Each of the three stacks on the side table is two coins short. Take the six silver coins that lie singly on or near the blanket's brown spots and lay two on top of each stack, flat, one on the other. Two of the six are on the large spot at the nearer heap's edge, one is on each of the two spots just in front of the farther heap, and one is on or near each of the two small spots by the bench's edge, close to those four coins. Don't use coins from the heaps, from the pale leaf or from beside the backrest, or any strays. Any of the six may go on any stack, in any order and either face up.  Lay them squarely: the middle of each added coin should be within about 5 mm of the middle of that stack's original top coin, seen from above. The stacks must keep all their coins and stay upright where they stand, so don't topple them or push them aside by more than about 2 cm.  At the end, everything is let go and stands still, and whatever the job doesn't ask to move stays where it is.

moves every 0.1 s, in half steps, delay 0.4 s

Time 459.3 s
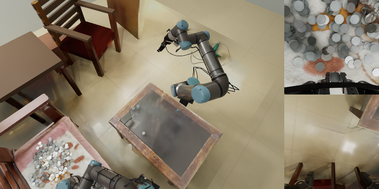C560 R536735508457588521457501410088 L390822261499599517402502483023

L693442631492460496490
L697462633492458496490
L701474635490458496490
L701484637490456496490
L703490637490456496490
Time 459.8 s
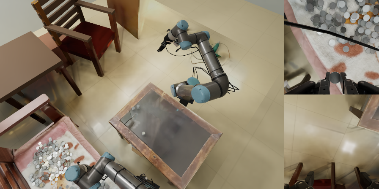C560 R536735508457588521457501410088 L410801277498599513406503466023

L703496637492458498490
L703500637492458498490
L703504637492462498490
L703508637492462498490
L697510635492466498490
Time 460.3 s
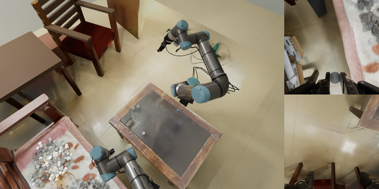C560 R536735508457588521457501410088 L440797298499600507416503446023

L691510633494468498490
L671512618494472498490
L651512604496476498490
L618510581498482498490
L592508562498486498490
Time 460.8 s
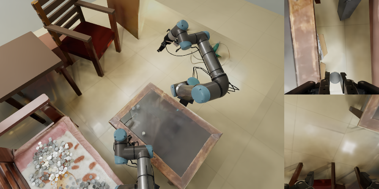C560 R536735508457588521457501410088 L470798319499600502429501430023

L559504541500492498490
L537502525
L520500514
L510500508
L506498506
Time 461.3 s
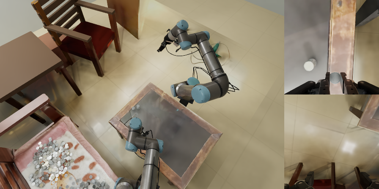C560 R536735508457588521457501410088 L491800333500600500437499422023

L502498504
hold
hold
hold
hold
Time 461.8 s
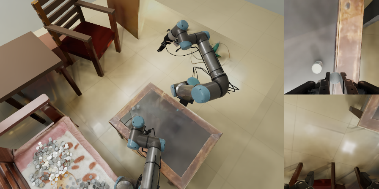C560 R536735508457588521457501410088 L494800336500600500438500421023

hold
L510506508
L522512517
L539524531
L551532541498498502490
L549538537
L541542531
L527538521
L516532514
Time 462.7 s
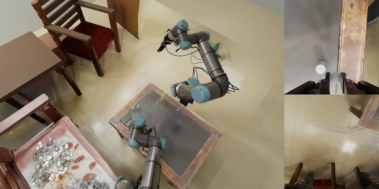C560 R536735508457588521457501410088 L497801338500600500438500421023

L508524506
L502516500
L500512498500500500514
L500508498500500500509
L500506498500500500509
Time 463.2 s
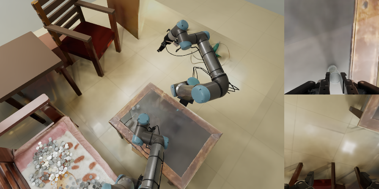C560 R536735508457588521457501410088 L502806343500600500439500421023

L500504498500500500509
L500502498500500500508
hold
hold
hold
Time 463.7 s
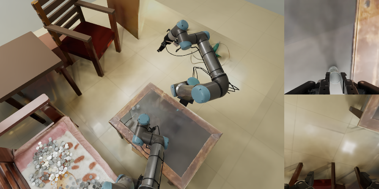C560 R536735508457588521457501410088 L503808343500600500439500421029

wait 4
L496484498500502500500
L492468494500504500500
L463452471502508500500
L435440446504512500500
L394448411506518500500
L361462381506522502500
L339484358506528502500
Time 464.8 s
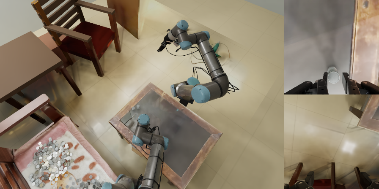C560 R536735508457588521457501410088 L502807342500600499438499421032

L326502346506532502500
L322522340508534502500
L320534336508538502500
L322546336508538502500
L322554338510540500500
